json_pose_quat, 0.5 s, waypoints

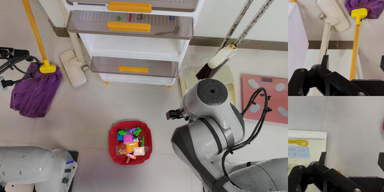R 223 -167 220, 8 0 -100, -24 97 -2, 89. L 350 440 404, 50 1 -86, -1 100 1, 89. Camera 30 -22 969, 33 2 -94, 7 -100 0
{"right": {"position": [0.223, -0.167, 0.220], "rotation": [0.041, -0.121, 0.992, -0.006], "gripper": 0.089}, "left": {"position": [0.350, 0.440, 0.404], "rotation": [0.260, -0.001, 0.966, 0.007], "gripper": 0.089}}

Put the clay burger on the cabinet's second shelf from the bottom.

{"right": {"position": [0.166, -0.011, 0.157], "rotation": [-0.010, -0.177, 0.984, 0.000]}}
